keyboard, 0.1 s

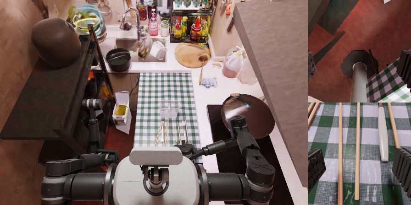R 195 1304 505, -2 71 70, 100 -1 4, 65. L -420 1212 613, 0 100 1, 76 -1 65, 80. Camera 1359, -1 83 56, 100 1 0

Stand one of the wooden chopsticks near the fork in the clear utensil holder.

R> d1 f5 x11
